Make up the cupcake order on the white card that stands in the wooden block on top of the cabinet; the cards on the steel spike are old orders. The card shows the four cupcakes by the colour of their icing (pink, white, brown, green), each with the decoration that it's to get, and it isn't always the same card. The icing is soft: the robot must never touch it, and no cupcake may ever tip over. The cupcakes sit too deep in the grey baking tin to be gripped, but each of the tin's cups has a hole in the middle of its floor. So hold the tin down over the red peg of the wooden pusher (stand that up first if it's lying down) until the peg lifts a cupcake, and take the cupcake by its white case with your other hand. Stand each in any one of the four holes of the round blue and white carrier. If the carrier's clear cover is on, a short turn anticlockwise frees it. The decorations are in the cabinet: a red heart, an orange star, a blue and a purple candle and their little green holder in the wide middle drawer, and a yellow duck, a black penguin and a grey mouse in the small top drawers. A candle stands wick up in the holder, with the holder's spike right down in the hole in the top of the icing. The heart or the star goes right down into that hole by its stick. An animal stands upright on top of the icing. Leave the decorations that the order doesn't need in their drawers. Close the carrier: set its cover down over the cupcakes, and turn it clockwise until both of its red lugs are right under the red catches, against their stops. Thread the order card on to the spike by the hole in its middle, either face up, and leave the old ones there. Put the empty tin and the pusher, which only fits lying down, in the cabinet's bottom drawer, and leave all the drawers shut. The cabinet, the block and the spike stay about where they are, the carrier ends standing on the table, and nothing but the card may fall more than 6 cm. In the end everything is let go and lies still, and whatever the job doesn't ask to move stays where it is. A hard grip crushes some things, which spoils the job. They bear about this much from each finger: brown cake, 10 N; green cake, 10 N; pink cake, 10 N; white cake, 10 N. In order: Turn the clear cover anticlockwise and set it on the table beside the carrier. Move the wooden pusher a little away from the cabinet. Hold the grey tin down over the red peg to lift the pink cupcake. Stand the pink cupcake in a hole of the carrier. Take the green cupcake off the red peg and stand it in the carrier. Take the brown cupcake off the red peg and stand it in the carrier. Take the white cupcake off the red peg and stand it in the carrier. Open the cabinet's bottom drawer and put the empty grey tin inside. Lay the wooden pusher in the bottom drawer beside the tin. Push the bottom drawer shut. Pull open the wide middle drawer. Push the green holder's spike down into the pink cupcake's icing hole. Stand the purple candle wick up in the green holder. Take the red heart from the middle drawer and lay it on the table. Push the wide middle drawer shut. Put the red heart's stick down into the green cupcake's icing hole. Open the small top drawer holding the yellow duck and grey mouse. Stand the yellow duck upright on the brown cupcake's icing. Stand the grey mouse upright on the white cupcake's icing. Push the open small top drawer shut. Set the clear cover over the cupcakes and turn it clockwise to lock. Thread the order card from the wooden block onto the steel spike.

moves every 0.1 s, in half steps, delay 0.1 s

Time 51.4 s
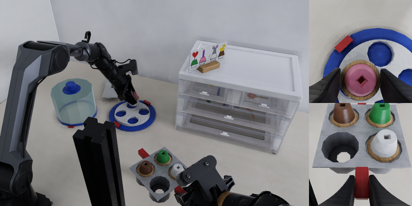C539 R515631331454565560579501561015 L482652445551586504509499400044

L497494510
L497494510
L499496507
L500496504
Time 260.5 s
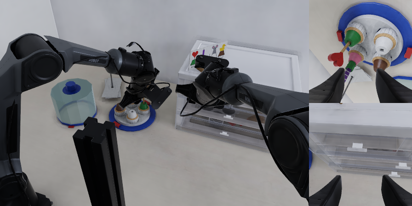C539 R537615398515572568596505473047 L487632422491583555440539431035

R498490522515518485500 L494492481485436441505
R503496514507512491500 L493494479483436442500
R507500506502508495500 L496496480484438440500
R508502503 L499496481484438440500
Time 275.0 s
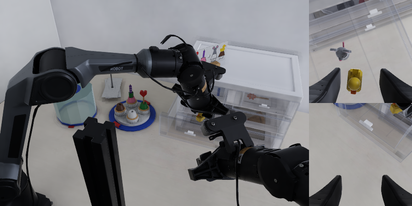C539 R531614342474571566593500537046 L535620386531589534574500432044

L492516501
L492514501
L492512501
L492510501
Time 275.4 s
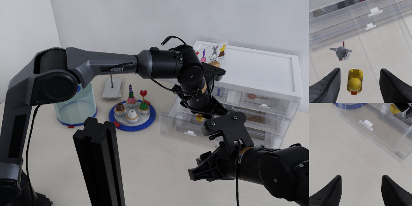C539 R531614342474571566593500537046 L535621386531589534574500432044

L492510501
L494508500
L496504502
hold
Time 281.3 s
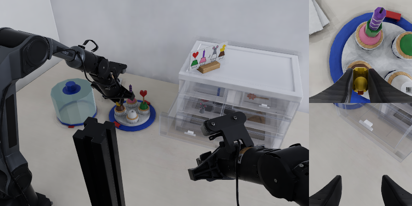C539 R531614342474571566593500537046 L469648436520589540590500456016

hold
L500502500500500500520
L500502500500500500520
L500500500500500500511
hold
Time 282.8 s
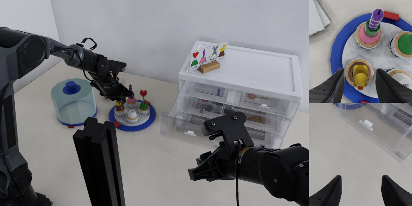C539 R531614342474571566593500537046 L468644435520589540590500456035

L516386470502502499500
L527372465
L532366461502504499500
L532364457502504499500
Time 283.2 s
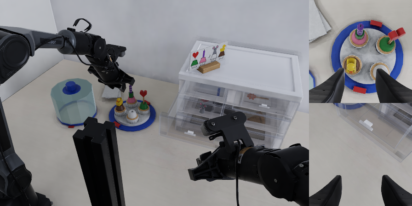C539 R531614342474571566593500537046 L471626431521589540589499455035

L539376452502504499500
L546388449503504501500
L564416446504506498500
L579440439504508498500
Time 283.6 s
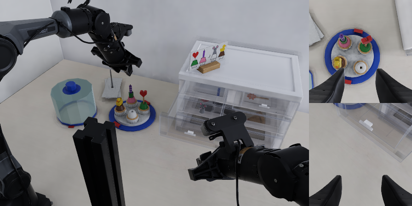C539 R531614342474571566593500537046 L479607424524588541588499452035

L597464436506508498500
L608480432507508497500
L617492432507508497500
L618498434507510497500
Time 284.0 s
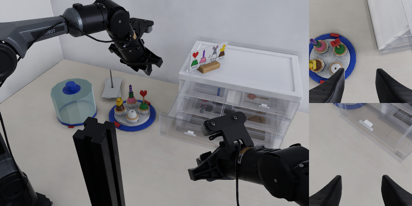C539 R531614342474571566593500537046 L495602413528586542584499446035

L621496437508510494505
L621492437510510494505
L618498441510508494500
L615504442510508494500
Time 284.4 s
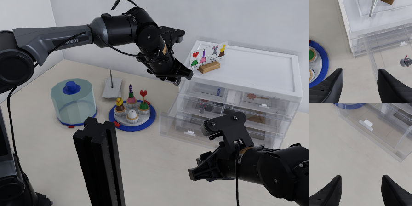C539 R531614342474571566593500537046 L515603401533584543580499440039

L598520453508506494500
L584530463507504495500
L561530479507502495500
L543526489507502495500
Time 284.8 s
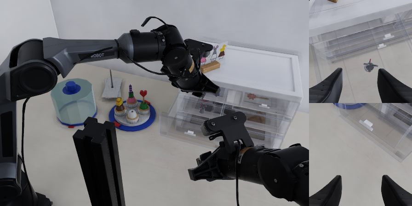C539 R531614342474571566593500537046 L530608393536582544578500437039

L524510496505502496500
L513500499
L506496500
L504496498
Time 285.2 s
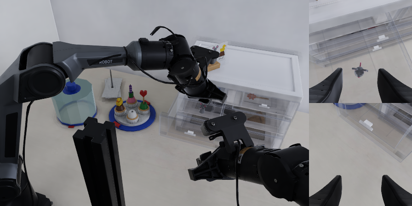C539 R531614342474571566593500537046 L534611393537581545577500436039

L504496498
L504496498
L504496498
L504498498
hold
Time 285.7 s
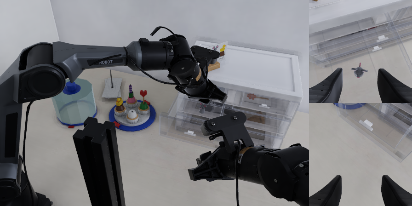C539 R531614342474571566593500537046 L534610393537581545577500436039

hold
hold
hold
L505516507495500504500
L509530511490500508500
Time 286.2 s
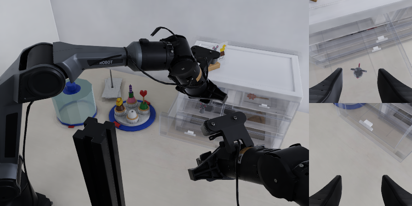C539 R531614342474571566593500537046 L535611393537581546577500436039

L505532511490500508500
L498532512490498508500
L494528511490498508500
L496524510492498508500
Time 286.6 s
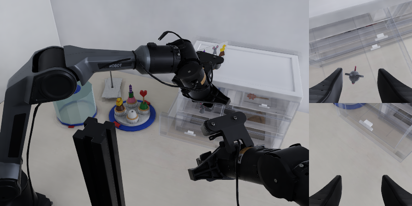C539 R531614342474571566593500537046 L537616393536583542577500436039

L495520509494498507500
L493518505495498504500
L493516505495498504500
L493518505
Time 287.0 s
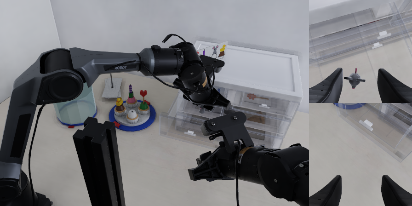C539 R531614342474571566593500537046 L538619394534585541577500436039

L493514505
L493512503
L494512502
L494512502
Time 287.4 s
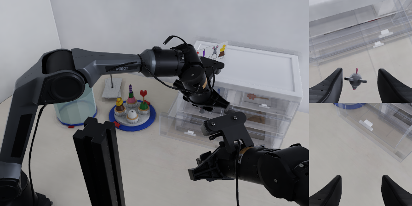C539 R531614342474571566593500537046 L537620394533586540577500437039

L494510502
L493508503
L493506503
L493506503
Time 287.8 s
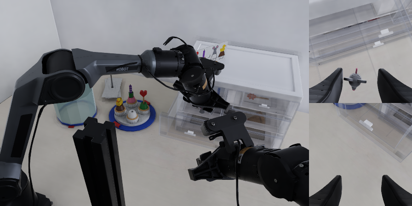C539 R531614342474571566593500537046 L537621394533586540577500436039

L494504502
L496504502
hold
hold
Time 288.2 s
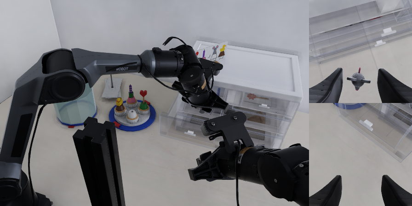C539 R531614342474571566593500537046 L537622395532586539578500437039

hold
hold
L500498500500500500475
L500498500500500500475
L500498500500500500487
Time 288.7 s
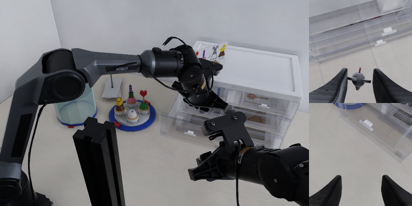C539 R531614342474571566593500537046 L537622395532586539578500437025

L500498500500500500493
L500498500500500500493
L500498500500500500493
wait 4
L492470508503500497490
L485440515504500494490
L470410532509502485490
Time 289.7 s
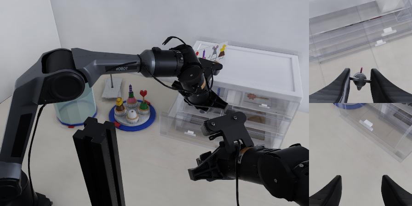C539 R531614342474571566593500537046 L536621395533586539577500437022

L455390544513502479490
L444390558516502476490
L438396564515502474490
L430430568509500485490
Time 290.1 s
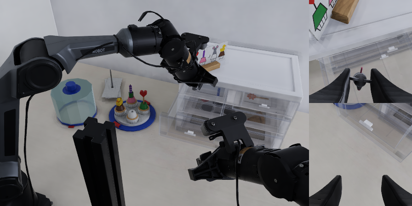C539 R531614342474571566593500537046 L529604403542579545577496436022

L424458568503498497490
L415506567492494512490
L406542565486492523490
L403574553483492527490
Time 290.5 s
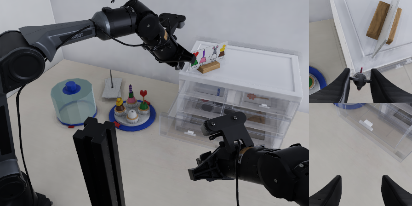C539 R531614342474571566593500537046 L516597416542578546579495438022

L407592542484492524490
L416614526490496517490
L422626515493498509490
L428624510
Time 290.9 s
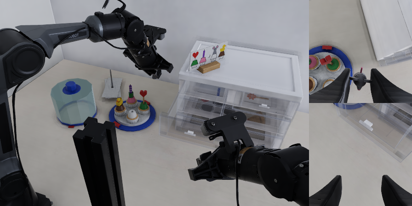C539 R531614342474571566593500537046 L499613422529587541582500442022

L431614511504498498490
L438602512505498496490
L445596514505498496490
L460578514505500496490
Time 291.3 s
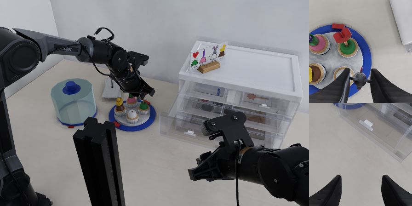C539 R531614342474571566593500537046 L487633423527587540582500443022

L470568512
L482552509
L489540509
L494526507
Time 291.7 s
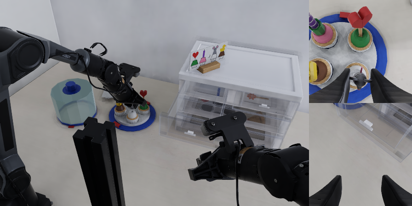C539 R531614342474571566593500537046 L482643425528587541582500443022

L495518504
L498512501
L497510499
L499510498
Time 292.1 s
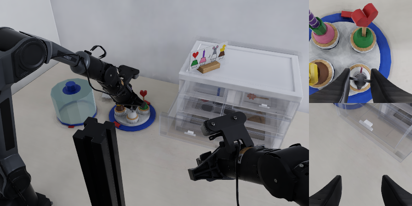C539 R531614342474571566593500537046 L481645426529586542582500443022

L499510498
L499508498
L498508496
L499506498
L499504498
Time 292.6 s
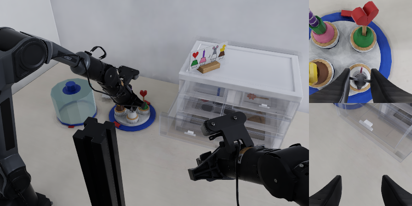C539 R531614342474571566593500537046 L481646426529586542582500443022

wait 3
L500504500
L502508499
L502510499
L502510499
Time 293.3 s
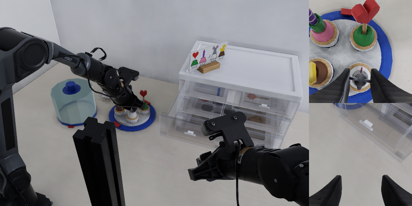C539 R531614342474571566593500537046 L481647426529586542582500443022

L500508500
L500506500
L500504500
L499504498
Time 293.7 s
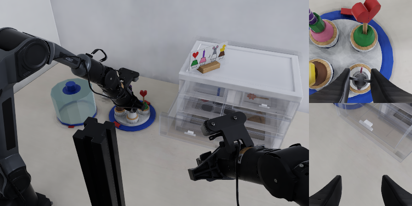C539 R531614342474571566593500537046 L481648426529586542582500443022

L499504498
L499504498
L497504499
L500500500
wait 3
L500500500500500500516
L500500500500500500516
L500500500500500500510
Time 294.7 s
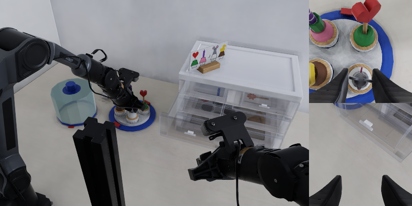C539 R531614342474571566593500537046 L481648426529586542582500443031

L501496502
L501496502
L500496500
L500496500
L501496502
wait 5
R505506517503508507493 L496476495
R509510533508516514493 L492454490
R513516547510522520488 L491448489
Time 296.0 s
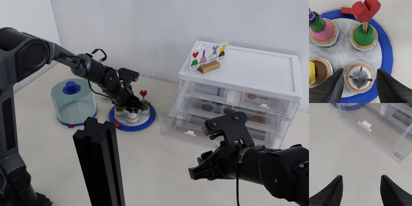C539 R532614343474569567594501535042 L481646426529586542582500443036

R514518550511524521492 L494454490
R499520556514522523483 L496472495
R484520561518520523487 L497486499
R473520550519518514484 L500494500
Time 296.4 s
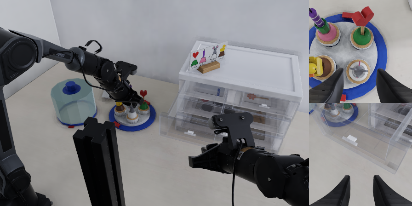C539 R533616351475561575597511524023 L480640424529586542582499443036

R470514536516512508490
R482514518507512497500
R498516516502520488500 L499496503
R509522516498524479500 L499496503
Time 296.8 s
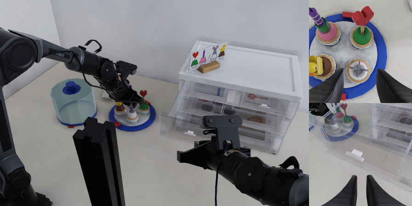C539 R528619357477553582597514518010 L480640424529586541582499443036

R512516525497526477491
R512506534500524478491
R513500547500518485500
R514498555503510490500
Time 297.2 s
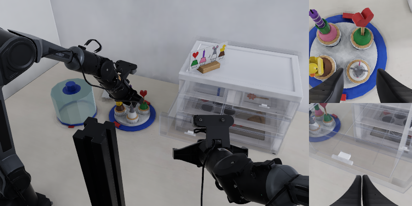C539 R530621361495555583600503504000 L480639424529586542582500443036

R517498567502504495500
R521498578
R524498585
R525498587
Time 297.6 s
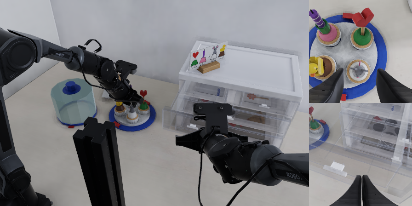C539 R534621371500555584600499500000 L480639424529586542582500443036

R516498565
R516498565
R517496573
R514496561
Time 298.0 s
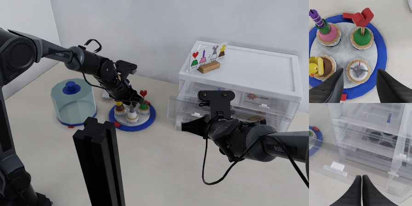C539 R538621383500555584600499500000 L480639424529586542582500443036

R515496563
R516498565
R513498557
R511498552
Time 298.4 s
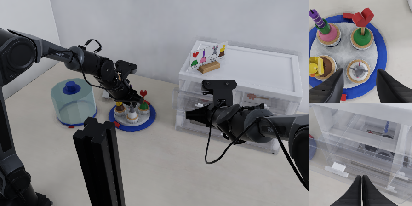C539 R542621393500555584600500500000 L480639424529586542582500443036

R510498546
R509498542
R507498532
R505500528
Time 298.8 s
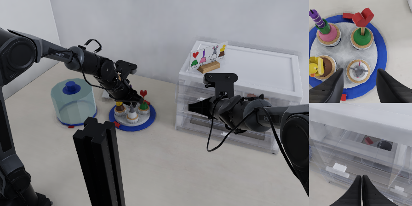C539 R544621400500555584600500500000 L480639424529586542582500443036

R504500524
R504500524
R503500523
R501500519
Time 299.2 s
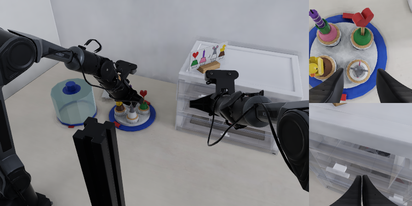C539 R545621403500555584600501500000 L480639424529586542582500443036

R501500517
R501500519501498497500
R502500514
R500500511
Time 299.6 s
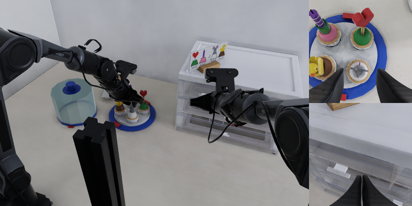C539 R545621405500555584600500500000 L480639424529586542582500443036

R501500508
R500500506
R500500506
R500500506
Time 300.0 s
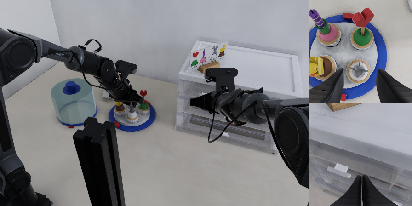C539 R545621405500555584600499501000 L480639424529586542582500443036

R500500506
hold
hold
hold
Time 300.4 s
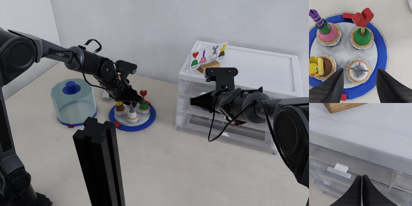C539 R546621406500554584600499501000 L480639424529586542582500443036

hold
R500500504
R502500510
R504500509
R503500507
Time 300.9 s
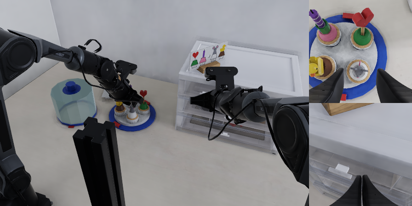C539 R546621407499554584600499501000 L480639424529586542582500443036

R503500507
R505500507
R505498507
R500500500500500500500
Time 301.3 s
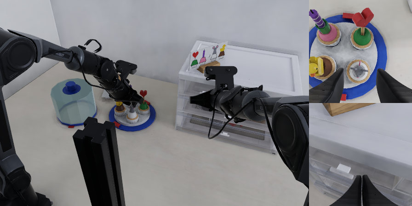C539 R545621408498555583600500502000 L480639424529586542582500443036

hold
hold
hold
R494494470498498501514 L461472505502488499506
R486490439496496500506 L425442511504476498506
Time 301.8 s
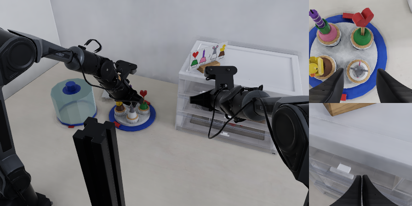C539 R545621407498555583600500502002 L479639424529586542583500444037

R480496404493492499505 L393426514504468498507
R476502384491488499500 L382428512502464499505
R473514371488484498510 L375448510500464500507
R474522364488480496508 L371466512498462501505
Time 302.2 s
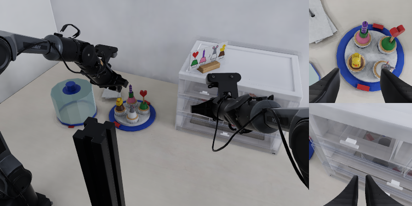C539 R544620393496558582600500505009 L464625428523583551591500458046

R476526358488478496511 L366490516500460500506
R477528356486476497508 L363506520500460500500
R477528354486476497512 L370516521500462500505
R477528354487476499508 L382516525504466498500
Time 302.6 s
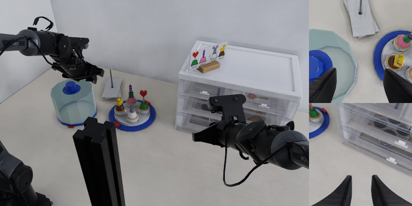C539 R541623371489563577599498516024 L441621432511583555598500480054

R477528354487478499511 L413512521504474498500
R478530351487480499508 L437512515504482498500
R482530361486482497510 L469514508502492499500
R485530370488482496507 L489514505
